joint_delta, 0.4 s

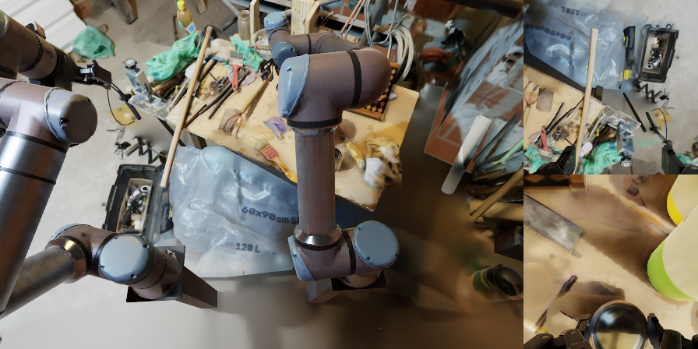R joints 95 -51 80 -111 -102 -54, 663 -170 42, -13 -20 -97, -87 50 1, 61. L joints 73 -126 112 -102 -82 -15, 372 371 426, 47 1 -88, 0 100 1, 88. Camera -177 -30 962, 47 -1 -89, -5 -100 -2

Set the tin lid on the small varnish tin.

R485493474527498485460 L500500500500500500501
